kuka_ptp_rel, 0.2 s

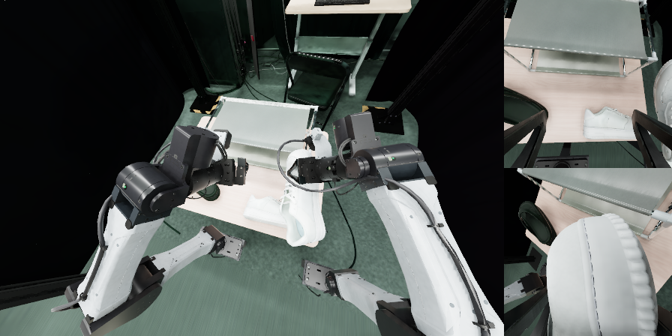R joints 22 86 94 -73 -29 4, 275 -29 277, 16 59 -79, 46 -76 -47, 66. L joints -20 62 89 -79 -8 -22, 230 171 329, 62 -8 -78, 4 -99 13, 97. Camera 59 3 717, 40 23 -89, 27 -95 -13

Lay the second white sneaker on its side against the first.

R: PTP_REL {A1 1.11, A2 1.98, A3 2.20, A4 -1.36, A5 1.70, A6 -4.80}
R: GRIP(25.8)
L: PTP_REL {A1 8.29, A2 3.22, A3 1.86, A4 -1.26, A5 2.97, A6 6.85}
L: GRIP(98.2)
